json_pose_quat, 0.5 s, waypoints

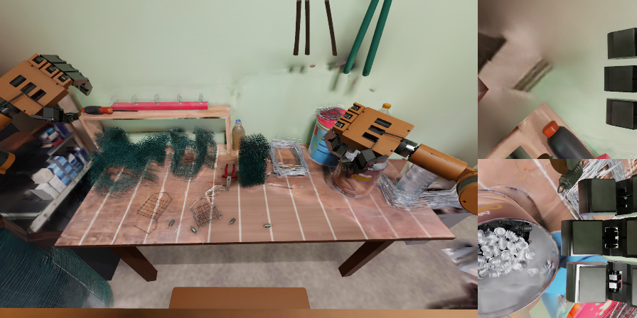R 560 -345 188, 14 -23 -96, -97 17 -18, 12, tips -133 -60 124, -123 -84 117, -88 -100 114, -68 -126 102. L 744 620 291, 53 37 -76, 75 21 62, 69, tips -132 54 133, -162 132 128, -137 160 128, -110 183 116. Base. Head 0 43. Camera 84 2 627, 73 0 -68, 0 -100 0
{"right": {"position": [0.560, -0.345, 0.188], "rotation": [0.017, 0.630, -0.765, 0.134], "gripper": 0.012, "thumb": [-0.133, -0.060, 0.124], "index": [-0.123, -0.084, 0.117], "middle": [-0.088, -0.100, 0.114], "ring": [-0.068, -0.126, 0.102]}, "left": {"position": [0.744, 0.620, 0.291], "rotation": [0.117, 0.540, 0.768, 0.323], "gripper": 0.069, "thumb": [-0.132, 0.054, 0.133], "index": [-0.162, 0.132, 0.128], "middle": [-0.137, 0.160, 0.128], "ring": [-0.110, 0.183, 0.116]}, "base": [0.000, 0.000, 0.000], "head": [0.000, 0.751]}

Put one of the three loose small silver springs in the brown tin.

{"right": {"position": [0.563, -0.372, 0.217], "rotation": [0.014, 0.617, -0.773, 0.148], "gripper": 0.011, "index": [-0.122, -0.083, 0.117], "ring": [-0.067, -0.125, 0.102]}, "left": {"position": [0.744, 0.619, 0.291], "rotation": [0.117, 0.540, 0.768, 0.324], "gripper": 0.068}, "base": [0.000, 0.000, -0.004]}
